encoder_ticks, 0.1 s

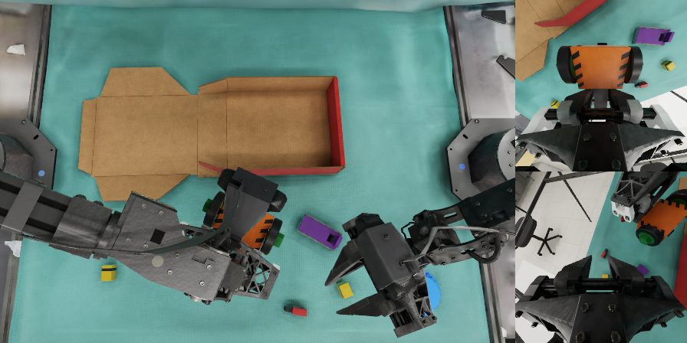R joints 28 -10 46 49 8 -29, -205 -119 159, -44 62 -65, 90 31 -31, 35. L joints -22 21 -1 5 68 -88, -151 43 108, 6 -4 -100, -42 -91 1, 28. Camera -140 10 680, 21 -2 -98, -1 -100 2
2363,1929,2575,2605,2135,1716,35,1798,2290,2042,2101,2827,1044,28

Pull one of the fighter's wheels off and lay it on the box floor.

2333,1926,2597,3035,2134,1299,36,1801,2271,2034,2096,2836,1043,0
